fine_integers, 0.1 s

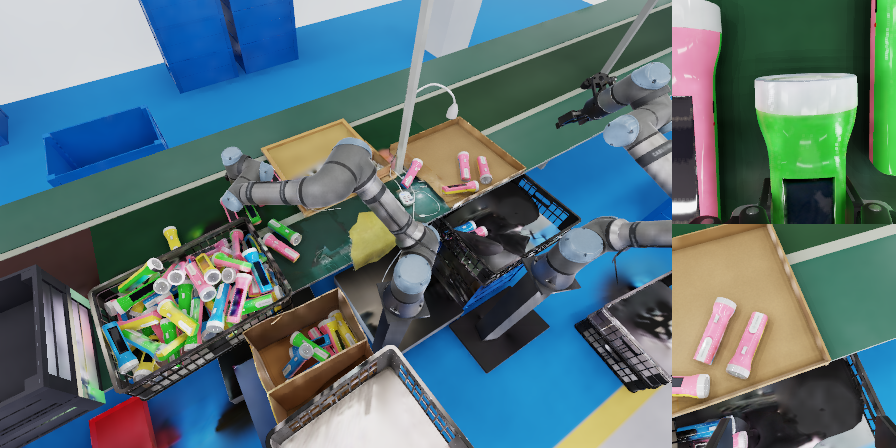R 378 -367 415, 47 -1 -88, 1 -100 2, 87. L 524 856 31, 0 0 -100, 34 -94 0, 42. Camera -461 643 1186, 58 -11 -81, -18 -98 0
37802,-36740,41473,30334,213,7640,8720,52351,85565,3140,-30942,-5364,56,4183

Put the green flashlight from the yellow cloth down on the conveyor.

37803,-36739,41472,30334,213,7639,8728,52448,85547,1571,-30938,-5342,48,746
